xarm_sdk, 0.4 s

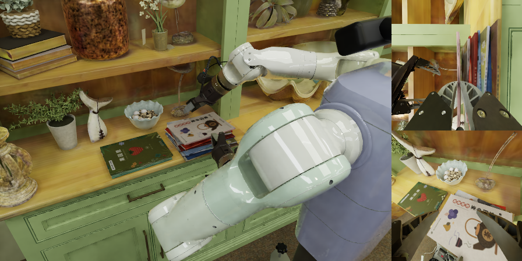R 610 29 146, 57 37 -74, 39 -91 -15, 78. L 518 -3 61, 98 -21 0, -1 0 -100, 4. Camera -216 481 677, 72 -41 -56, -49 -87 0
right.set_servo_cartesian([610.0, 28.6, 145.8, -168.3, -41.1, 15.4])
right.set_gripper_position(850)
left.set_servo_cartesian([518.5, -3.4, 61.3, -90.2, -0.3, -102.4])
left.set_gripper_position(40)

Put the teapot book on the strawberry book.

right.set_servo_cartesian([610.0, 28.6, 145.8, -168.2, -41.1, 15.3])
left.set_servo_cartesian([519.7, 13.2, 65.0, -90.0, -0.1, -102.2])
left.set_gripper_position(0)
